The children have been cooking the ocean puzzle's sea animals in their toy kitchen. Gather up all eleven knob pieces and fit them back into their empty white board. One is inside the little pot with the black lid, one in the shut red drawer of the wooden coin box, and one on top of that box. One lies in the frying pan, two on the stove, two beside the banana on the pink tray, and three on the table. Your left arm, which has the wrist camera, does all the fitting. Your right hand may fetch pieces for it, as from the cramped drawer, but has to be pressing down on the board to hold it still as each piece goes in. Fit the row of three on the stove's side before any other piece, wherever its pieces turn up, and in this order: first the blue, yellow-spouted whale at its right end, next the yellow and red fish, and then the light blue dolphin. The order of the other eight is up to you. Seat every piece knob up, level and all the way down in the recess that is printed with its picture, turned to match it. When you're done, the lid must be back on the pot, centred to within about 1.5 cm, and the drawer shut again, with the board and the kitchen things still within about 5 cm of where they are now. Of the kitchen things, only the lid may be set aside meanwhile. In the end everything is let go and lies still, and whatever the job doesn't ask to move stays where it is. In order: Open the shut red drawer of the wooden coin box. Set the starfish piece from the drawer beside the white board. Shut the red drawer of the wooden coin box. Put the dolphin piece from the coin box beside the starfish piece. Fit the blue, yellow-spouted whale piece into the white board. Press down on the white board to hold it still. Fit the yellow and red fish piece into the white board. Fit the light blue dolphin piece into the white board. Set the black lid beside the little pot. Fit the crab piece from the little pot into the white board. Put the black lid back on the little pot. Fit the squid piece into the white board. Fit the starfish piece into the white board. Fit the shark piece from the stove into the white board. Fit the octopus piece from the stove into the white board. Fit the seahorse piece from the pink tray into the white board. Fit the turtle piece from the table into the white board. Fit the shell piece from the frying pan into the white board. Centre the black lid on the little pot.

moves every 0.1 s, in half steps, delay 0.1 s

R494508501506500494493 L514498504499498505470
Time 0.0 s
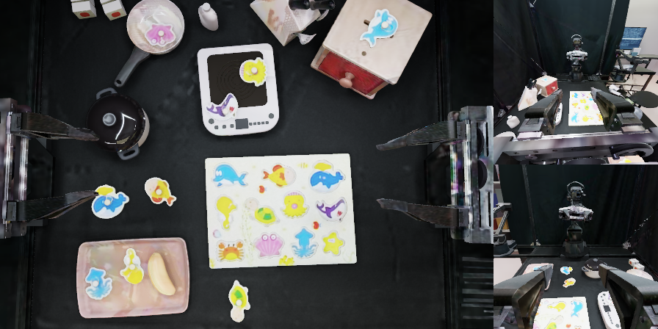C587 R541595250400502501499500400054 L460594252600498504504495400050

R489516504511500487493 L526494508498498513470
R475538512527500471500 L561484522495494528481
R464550521540500458500 L588472537493490541500
R461570536553498444500 L615474563491482556500
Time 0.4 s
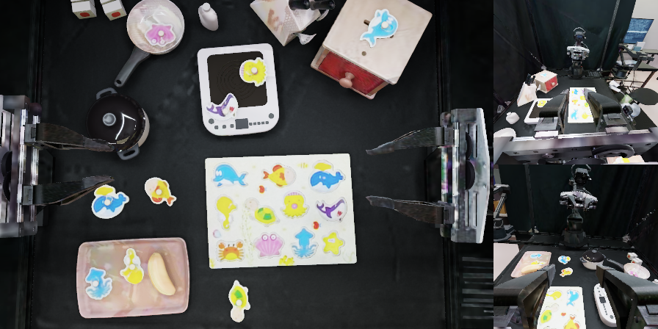C587 R537604252402522502502518402049 L471593256598519508509492401027

R462580545560496435500 L627478577488478563500
R472584555557492430500 L625494592484474569500
R481584564553490428500 L617504603483470570500
R496580569548490426500 L597516615481466571500
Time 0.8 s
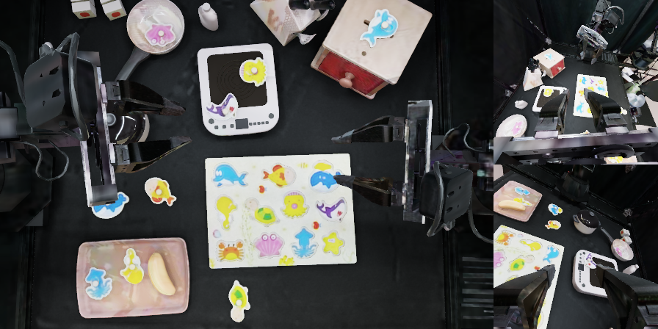C587 R533621260421560510525547415049 L493596270578561516528490404027

R505576573547488425500 L583524623479464572500
R518568580544482424500 L557532619481464567500
R526562584541480423500 L535532609481466559500
R537552587536482422500 L516522588486470547500
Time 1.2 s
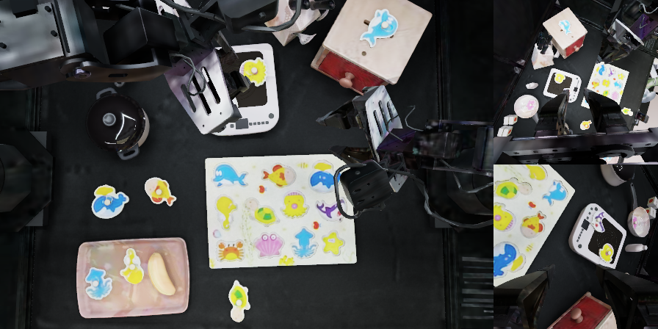C587 R536634271450584520555549432049 L503606287545587519547494412027

R543546586531480422500 L505514573489474537500
R543530579523482429500 L499500551494482522500
R542520573519486436500 L498488536497488511500
R542512566513490446500 L499476522501492502500
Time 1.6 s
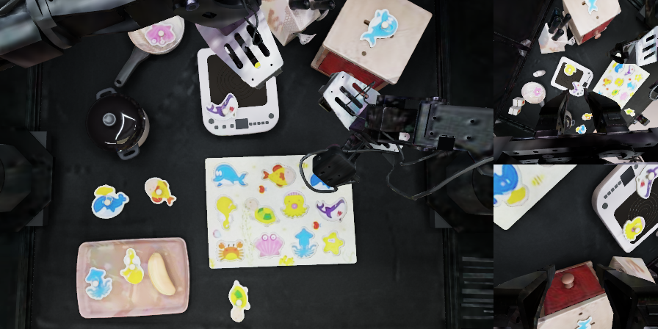C587 R544643283489595530582526448049 L504612296524596516557499418026

R544510565511494452500 L498472513
R537518560509496460500 L499468510503498494500
R530528552509498463500 L498468508503498494500
R519522537507498475500 L498466508505498493500
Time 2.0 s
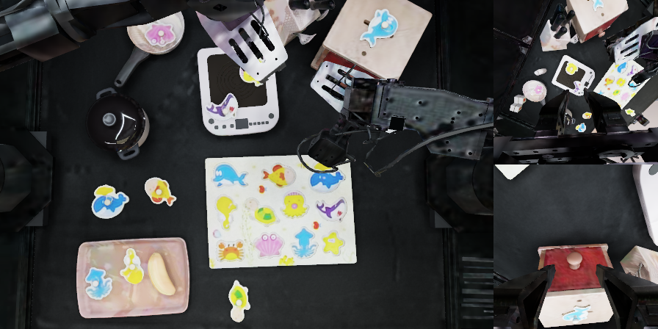C587 R551649292514593534588504453049 L504613296522596516558500419026

R510514525504500484500 L498466508505498493500
R502500515503500494500 L498470508503498494500
R500492512 L499474505503498494500
R499486510 L498478504
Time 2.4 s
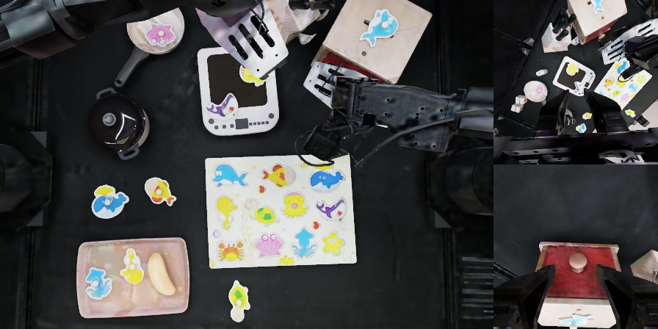C587 R552653294521591535589497454049 L504611298523596517559500419026

R501486509 L498486501
R499486510 L501494497
R499486510
R500488507
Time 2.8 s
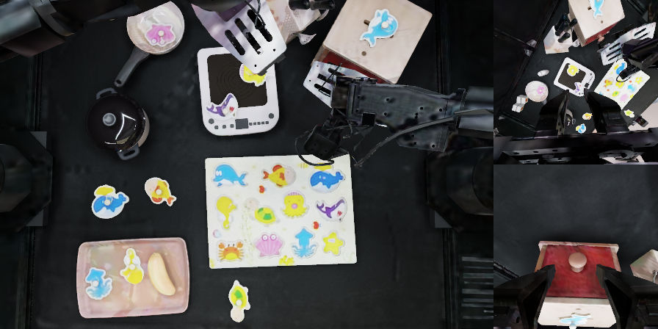C587 R552652294521591536589497454049 L504609298525595518559500419026

R500490504
R499490503
R499494503
R498496501
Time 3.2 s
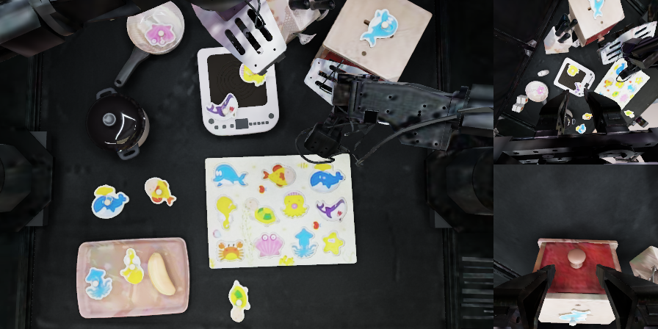C587 R552651295521591536589498454049 L504609298525595518559500419026

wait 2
R504508502500502500500
R507516505
R512526509500504500500
R518536511501506497500
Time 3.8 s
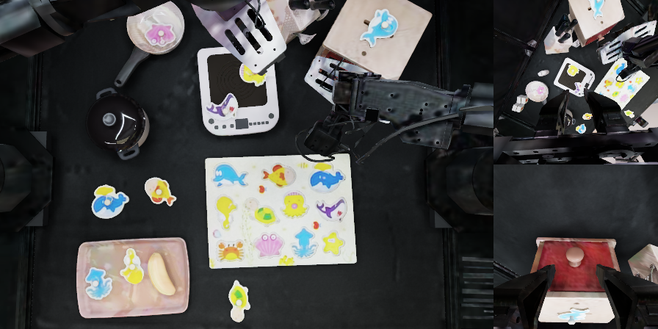C587 R552652296520591537588500453049 L504609298525595518559500419026

R518540511500504496500
R517542509
R515536505
R514530504
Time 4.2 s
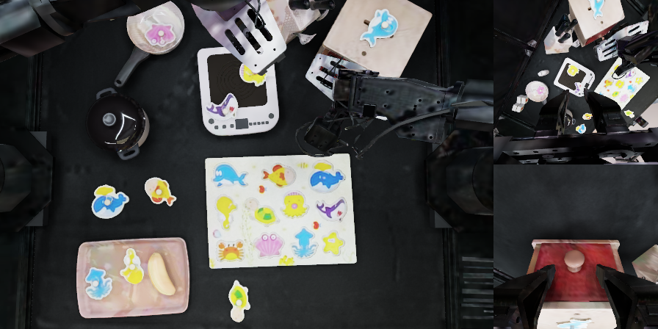C587 R553656298520591537588500452049 L504609298525595518559500419026

R513526499
R512522500
R511520498
R512518497
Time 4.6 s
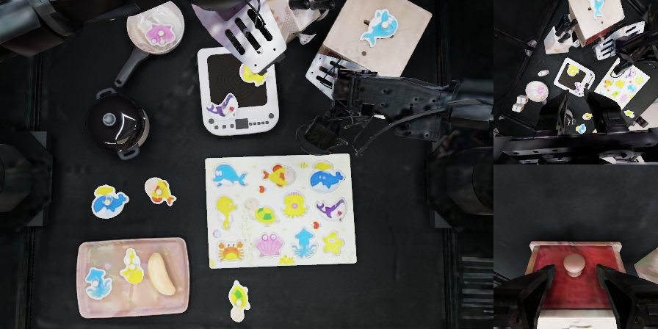C587 R553657299520591537588500453049 L504609298525595518559500419026

R511516496
R510514497
R511514496
R511514496
R508510498
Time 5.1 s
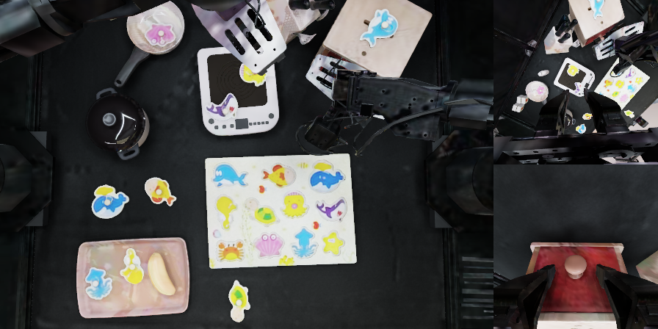C587 R554658299521591537588499452049 L504609298525595518559500419026

R503506498
R503504498
hold
hold
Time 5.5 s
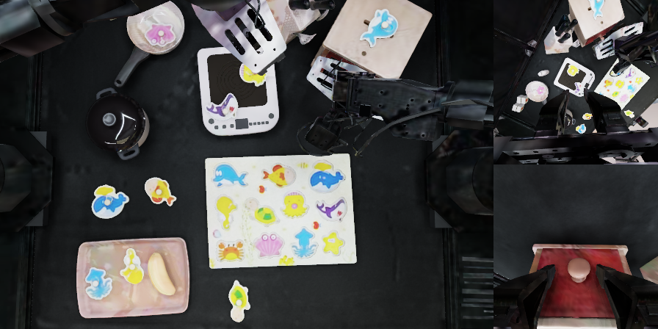C587 R555659298522590536588498452049 L504609298525595518559500419026

hold
hold
R500500500500500500460
R500500500500500500460
R500500500498502501465
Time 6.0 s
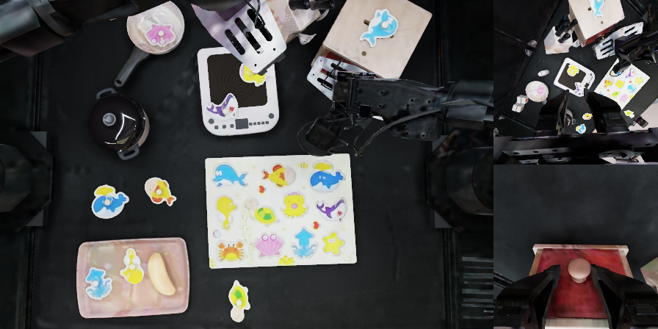C587 R555659299522590537588499452025 L504609298525595518559500419026

R502500499500502500476
R502500499500502500476
R502500499500502500476
R501500497
R499500494
R494500485
R490500478
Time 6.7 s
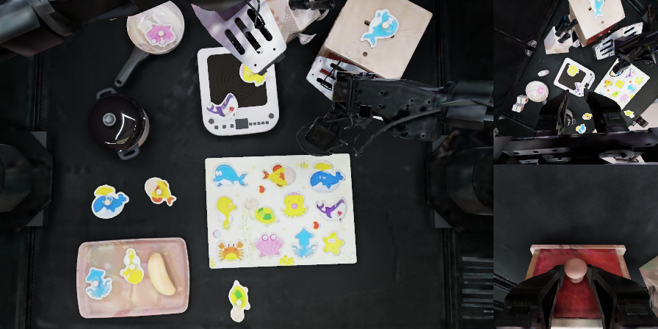C587 R554659298522590537588499452025 L504609298525595518559500419026

R484500468
R477500460
R472500452
R469500446
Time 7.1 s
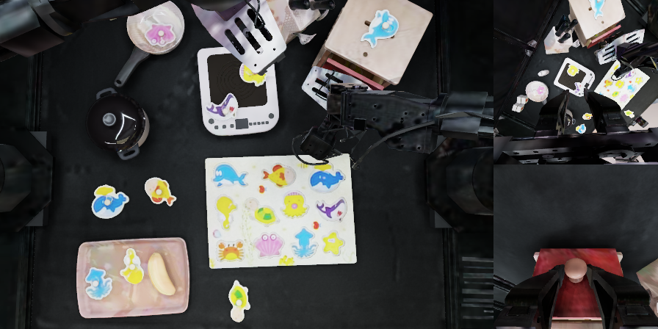C587 R552659292522590537587499451025 L504609298525595518559500419026

R468500445
R468500445
R470500453
R473500458
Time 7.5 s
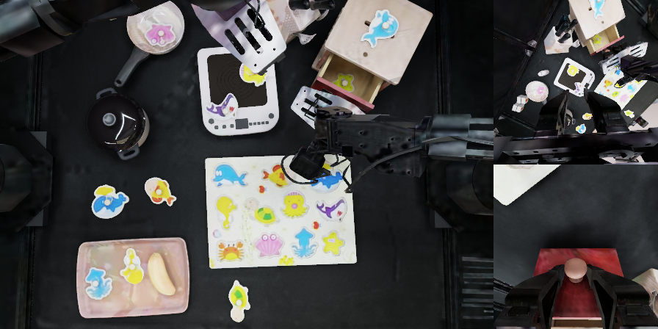C587 R547659284522590537587498451025 L504609298525595518559500419026

R477500465
R480500470
R484500477
R487500482
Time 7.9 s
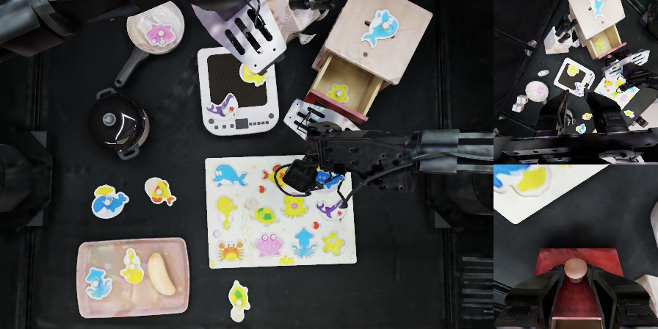C587 R545659280523590537587498451025 L504609298525595518559500419026

R491500489
R491500492
R492500493
R493500492
R493500492
R493500492
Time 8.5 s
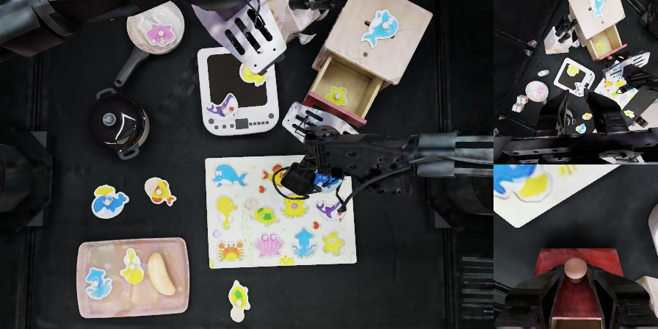C587 R544659279523590537587498451025 L504609298525595518559500419026

R494500494
R494500497
hold
hold
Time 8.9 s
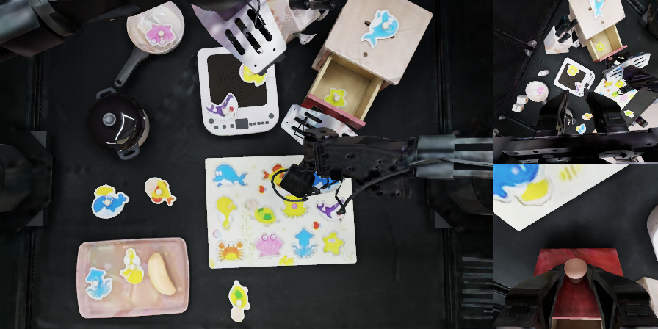C587 R544659278523590536587498451025 L504609298525595518559500419026

hold
R498500501500498500514
R499500503500498500514
R498498501500498500512
R499496503
R496484498
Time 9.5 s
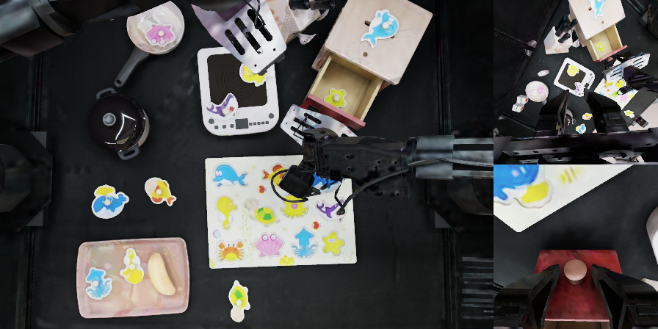C587 R544660278522591536587498451038 L504609298525595518559500419026

R495472491
R496446489493500504500
R494422490485500511500
R506408503475500517500
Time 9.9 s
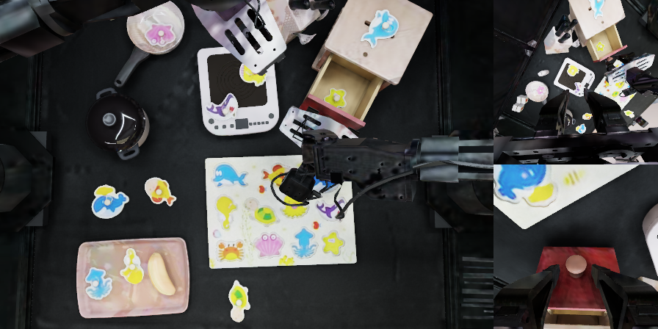C587 R543651275520593531589497454038 L504609298525595518559500419026

R517406518468502521500
R540428549463504524500
R552452567459504526500
R558482568466506522500
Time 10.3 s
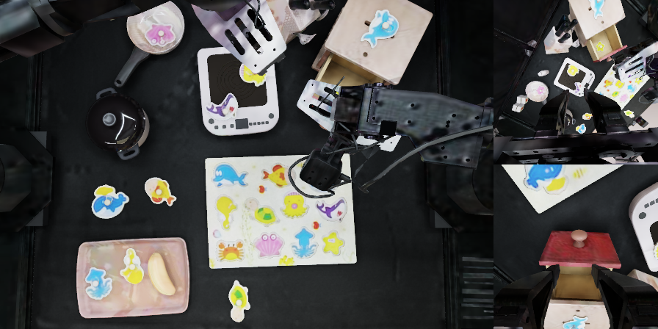C587 R548640283507599509590498455038 L504609298525595518559500419026

R554500557472506516500
R534512531483504510500
R521518516490504506500
R511514503495502503500
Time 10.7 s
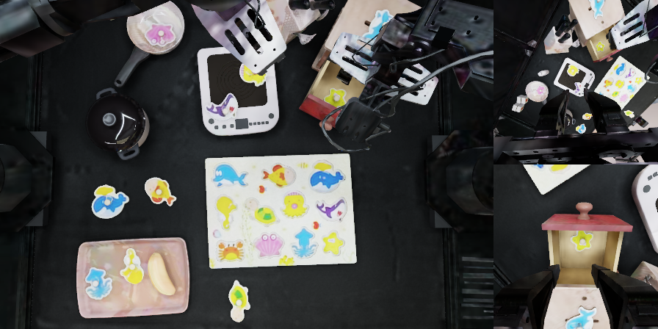C587 R553642289501600500589499454038 L504609298525595518559500419026

R509508499
R508506498
R509504499
R507504500
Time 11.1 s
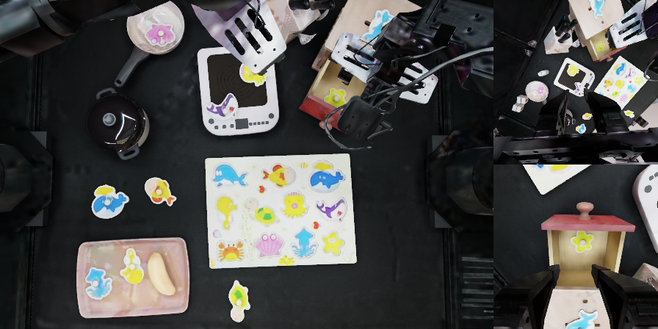C587 R553642289501600499589499455038 L504609298525595518559500419026

R507502500
R505502501
R504502500
hold
hold
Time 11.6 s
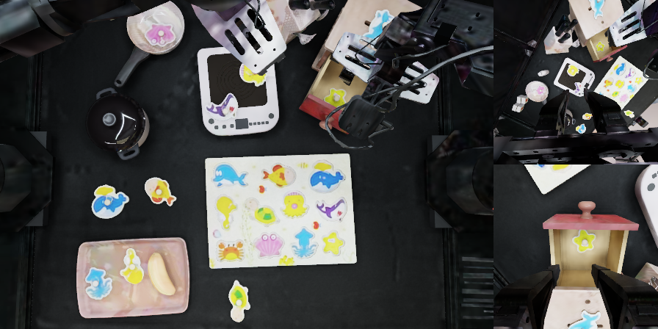C587 R554643289501600499589498454038 L504609298525595518559500419026

hold
hold
R497506502500500500485
R493514504500500500485
R486536508500500500491
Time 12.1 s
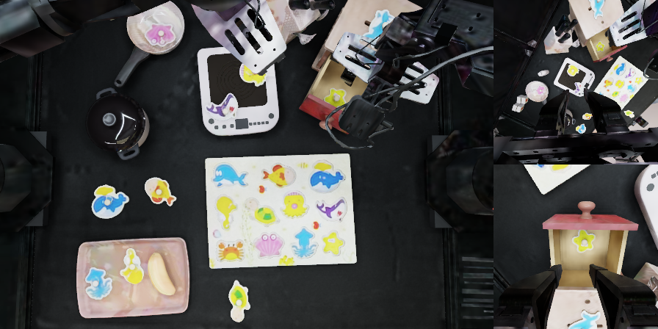C587 R553643290500600499589499454024 L504609298525595518559500419026

R483558510
R486574508
R490582506
R495574503
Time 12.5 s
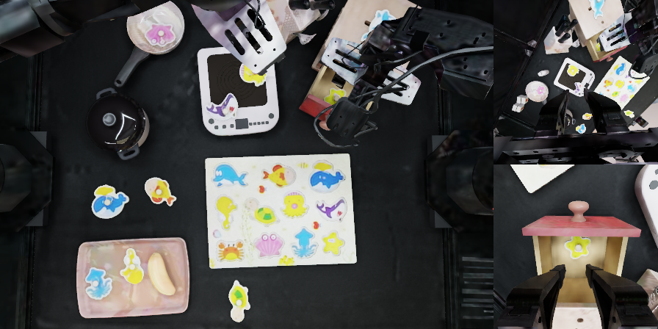C587 R551655291500600499589499454024 L504609298525595518559500419026

R500564500
R500546500
R502534499
R502526499
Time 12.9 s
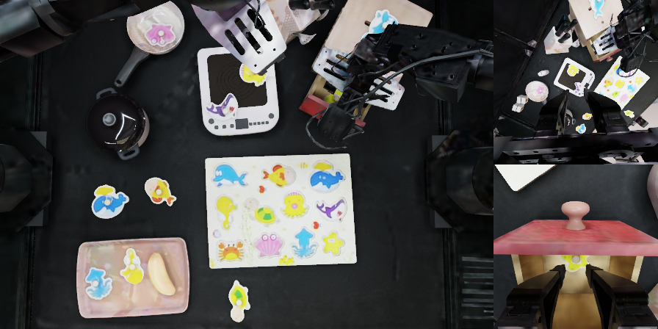C587 R550662291500600499589499454024 L504609298525595518559500419026

R502526499
R503524498
R503522498
R502518499
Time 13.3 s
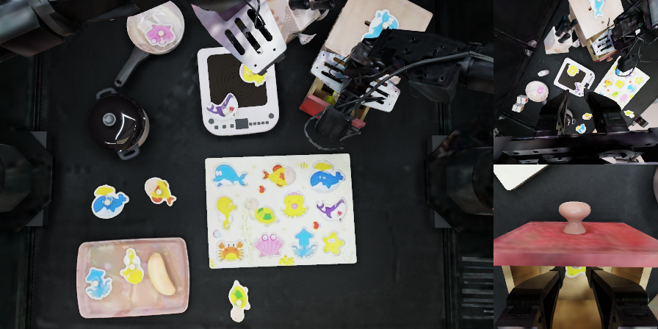C587 R550665291500600499589500454024 L504609298525595518559500419026

R502514499
R503510498
R503508498
R503508498
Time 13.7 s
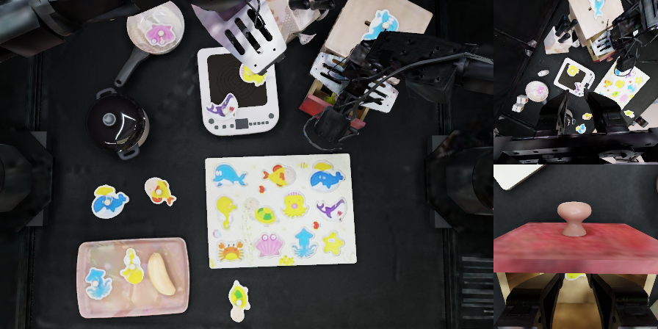C587 R550666291500600499589500454024 L504609298525595518559500419026

R503508498
R502506499
R502504499
R502504499
hold
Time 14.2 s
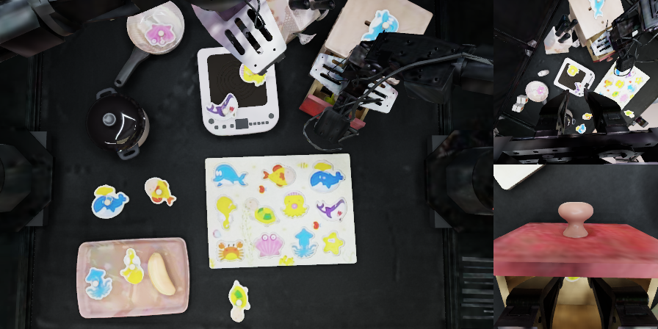C587 R551666291501600499589499454024 L504609298525595518559500419026

hold
R502500499500502500476
R500500500500502500476
R502502496500500500489
R502502496500500500491
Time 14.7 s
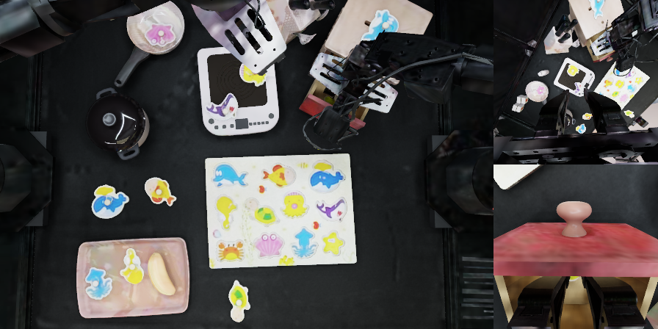C587 R550666291500600499589499454010 L504609298525595518559500419026

R499500498500500500491
R501500497500500500491
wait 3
R502498499
R502484499
R502470499
R498430501
R493396504
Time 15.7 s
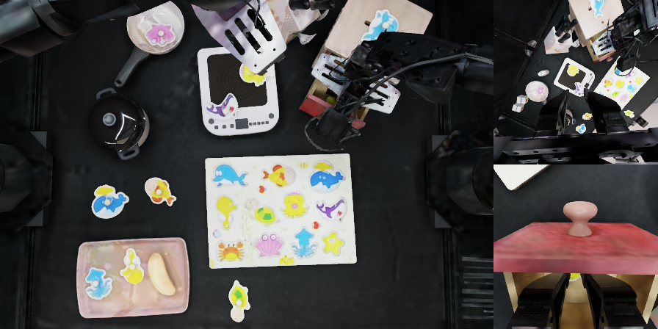C587 R552663290503600498589497454010 L504609298525595518559500419026

R490380506
R490378506
R488400500502502503491
R485416497503504505491
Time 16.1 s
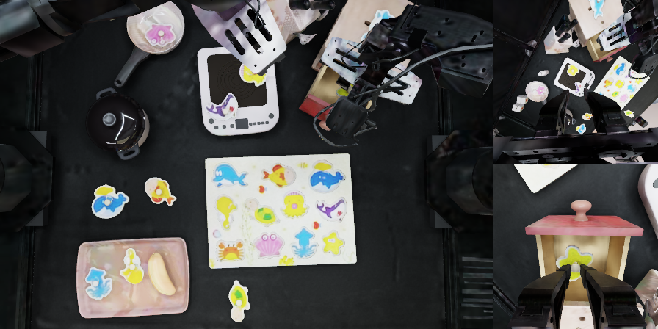C587 R552646291503600498588497453010 L504609298525595518559500419026

R464448474503510505491
R446470450503514505491
R423492422502522503491
R412508408502528503491
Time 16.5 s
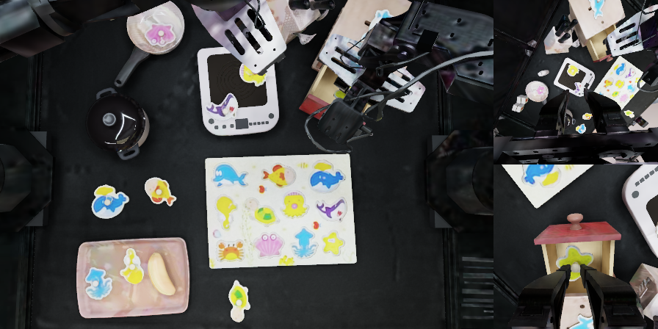C587 R546641283502600499582497443010 L504609298525595518559500419026

R421538419502528503491
R433560437503528505491
R456586468500528504491
R476602486500526504491
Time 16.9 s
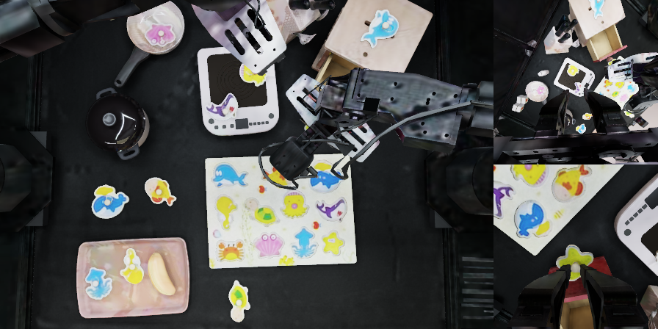C587 R535652271502600499570498429010 L504609298525595518559500419026

R488594495499520503491
R492578498501516502491
R495552499501508502491
R495532499
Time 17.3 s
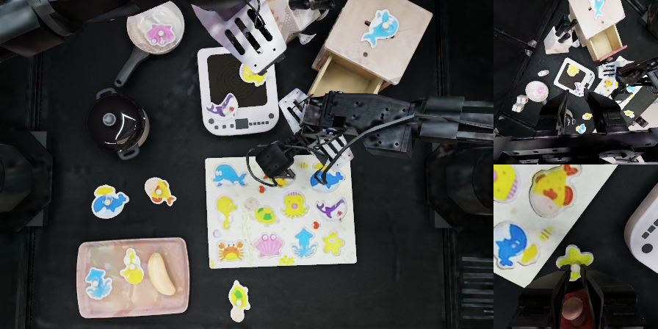C587 R535667271503600499561498421010 L504609298525595518559500419026

R493516500
R493510500
R495506499
R495504499
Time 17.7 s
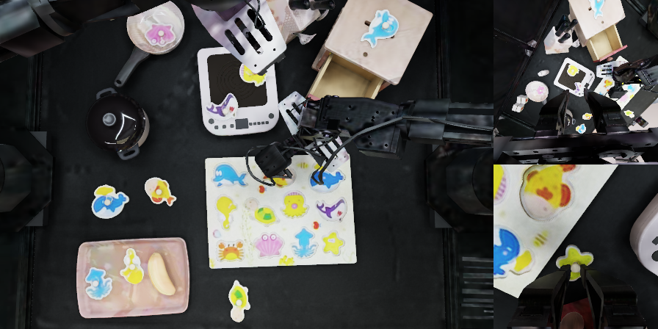C587 R535669271502600499561498421010 L504609298525595518559500419026

R495504499
R495504499
R495502499
R496504498
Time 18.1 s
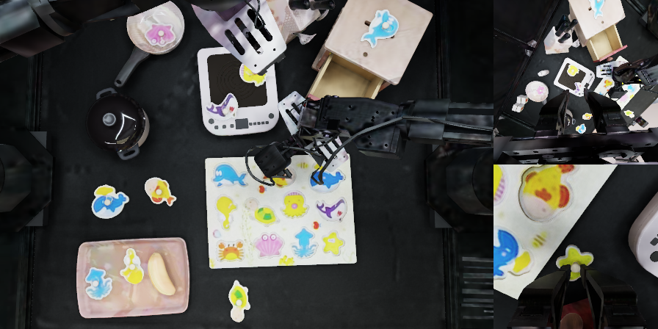C587 R534670271502600500561499421010 L504609298525595518559500419026

R496504498
R496504498
R496502498
R496502498
R496502498
R496502498
R496502498500500500516
R496500498500500500516
R496488498501498502513
R496474500
R500446504515486494500
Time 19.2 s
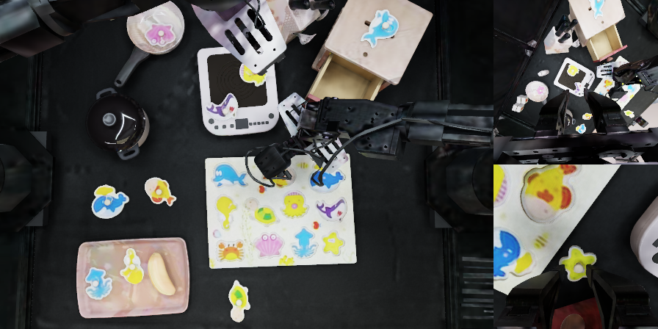C587 R535669270503600499562498421025 L504609298525595518559500419026

R500420507529472486500
R501400509543456478500
R502392511550448471500
R517414518546454469500
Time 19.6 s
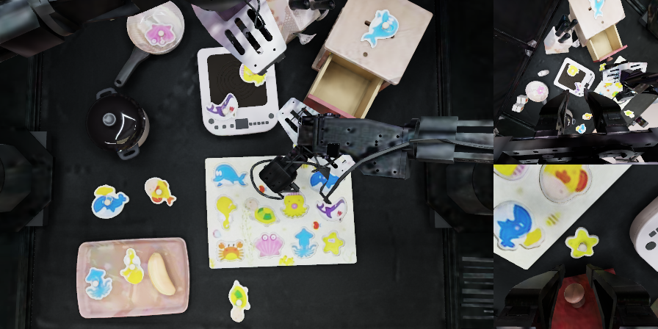C587 R539656272519595526580501439025 L504609298525595518559500419026

R528434525540462473500
R525466523527474482500
R520488519516482488500
R512494516507490496500
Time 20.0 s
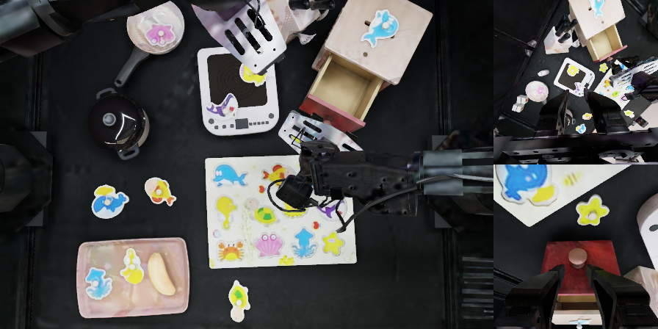C587 R543652275525587542587499451025 L504609298525595518559500419026

R505494513503494501500
R508490526
R513488539
R520486555
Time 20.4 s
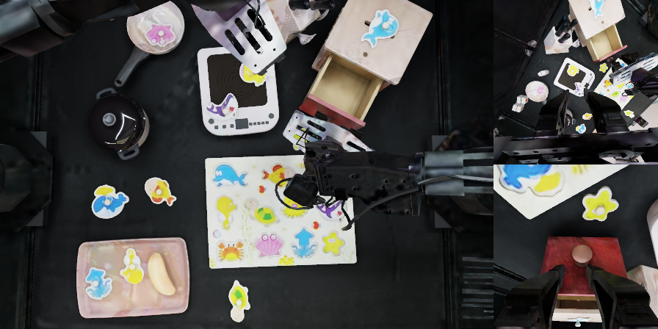C587 R546653278526586544588498453025 L504609298525595518559500419026

R526486566
R528488569
R528488569
R525488559
